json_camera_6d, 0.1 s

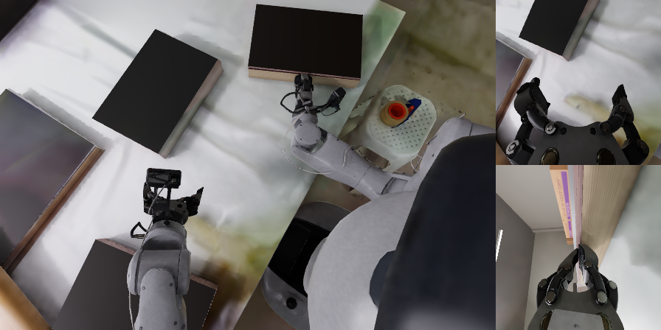R 190 -303 908, 7 -93 36, -1 36 93, 0. L -185 57 689, -12 -56 82, 98 6 19, 121. Camera 877, 0 -22 -97
{"right": {"position": [0.190, -0.303, 0.908], "rotation": [0.997, 0.072, -0.017, -0.010, 0.356, 0.934], "gripper": 0.000}, "left": {"position": [-0.185, 0.057, 0.689], "rotation": [0.154, -0.824, -0.545, 0.980, 0.059, 0.188], "gripper": 0.121}}

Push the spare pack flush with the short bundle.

{"right": {"position": [0.189, -0.292, 0.894], "rotation": [0.997, 0.081, -0.017, -0.013, 0.354, 0.935], "gripper": 0.019}, "left": {"position": [-0.185, 0.057, 0.689], "rotation": [0.154, -0.825, -0.544, 0.980, 0.059, 0.188], "gripper": 0.121}}
